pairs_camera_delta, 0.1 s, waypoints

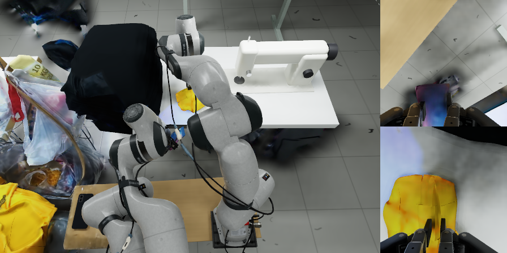R -5 -207 1127, 4 64 77, -31 -72 62, 18. L -83 72 978, 25 33 91, -72 -57 40, 31. Camera 1696, -2 -48 -88

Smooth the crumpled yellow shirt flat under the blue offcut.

R: position x=+4 y=+11 z=-1 rotation rx=+0.1 ry=+0.5 rz=+0.5 grip=+1 | L: position x=+0 y=+0 z=+0 rotation rx=-0.3 ry=-0.3 rz=+0.7 grip=-31
